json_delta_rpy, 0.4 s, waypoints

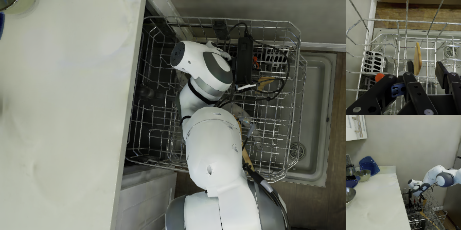R 683 16 -265, -2 -58 -81, -100 3 0, 36. Camera 455 0 856, 8 25 -96, 3 -97 -25

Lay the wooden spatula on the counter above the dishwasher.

{"arm": {"position": {"x": -0.1, "y": -30.3, "z": -39.2}, "rotation": {"roll": 0.3, "pitch": -0.9, "yaw": 1.8}, "grip": 0.42}}
